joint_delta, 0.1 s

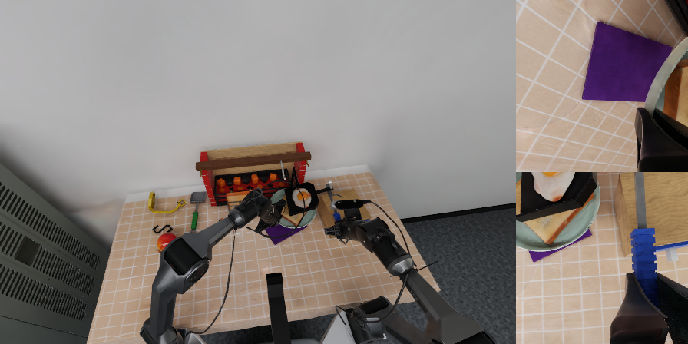R joints 11 57 -42 -8 51 17, 241 -271 193, 52 0 -85, 0 -100 0, 18. L joints -47 118 -97 -1 51 -85, 332 -71 119, 23 -31 -92, 56 -73 39, 3. Camera -121 14 939, 65 -4 -76, -10 -99 -3

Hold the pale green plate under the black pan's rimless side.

R508490490489516508482 L500500500500500500497
